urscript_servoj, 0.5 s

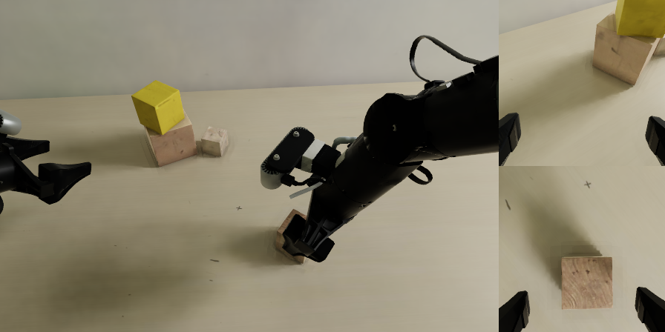R joints 31 101 -47 19 26 -40, 273 -97 82, 19 28 -94, 83 -56 0, 89. L joints 22 115 -38 64 -50 -19, 400 296 90, 75 -45 -49, -52 -86 0, 99. Camera 12 -21 482, 68 1 -73, -1 -100 -2
servoj([0.5479, 1.7690, -0.8255, 0.3281, 0.4544, -0.6956]) # right
rq_move(26) # right
servoj([0.3825, 2.0094, -0.6621, 1.1154, -0.8792, -0.3333]) # left
rq_move(2) # left

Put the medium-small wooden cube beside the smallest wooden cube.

servoj([0.5410, 1.7631, -0.8161, 0.3247, 0.4598, -0.6927]) # right
rq_move(25) # right
rq_move(0) # left
